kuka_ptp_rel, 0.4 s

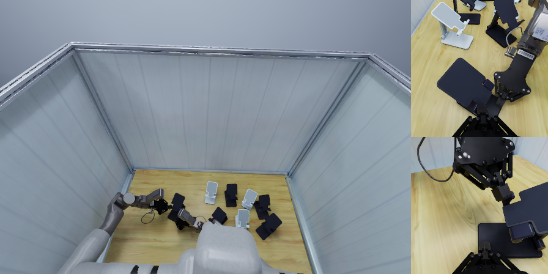R joints 11 6 -56 -88 3 27 14, 332 219 19, 34 80 -49, 92 -39 0, 0. L joints -9 71 26 -94 -33 2 -63, 372 253 95, 14 -76 -63, -98 -18 0, 0. Camera -59 59 1178, 68 1 -73, 4 -100 3

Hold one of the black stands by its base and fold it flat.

R: PTP_REL {A1 0.71, A2 0.48, A3 -0.91, A4 0.00, A5 1.44, A6 -0.05, A7 -0.99}
L: PTP_REL {A1 -7.15, A2 -9.23, A3 4.38, A4 9.02, A5 7.13, A6 -1.92, A7 -3.68}
